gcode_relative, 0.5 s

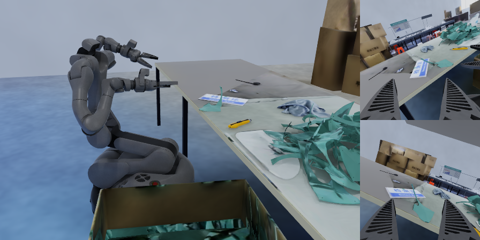R 194 71 159, 85 52 -9, 51 -78 35, 119. L 14 330 245, 94 -1 -34, -11 -95 -29, 119. Base. Camera 555 -1787 619, -16 93 -34, 99 17 0

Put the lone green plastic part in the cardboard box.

M100 (base) 25.5 -0.3 -0.2
